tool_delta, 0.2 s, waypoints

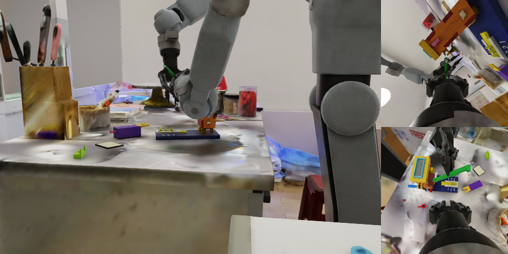R -63 141 1241, 5 96 -28, -98 0 -18, 19. L -48 46 1169, -23 -12 97, -70 71 -8, 8. Camera 236, 0 18 98, 100 0 0

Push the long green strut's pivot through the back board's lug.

R500500500500500500501 L512501497499499500492
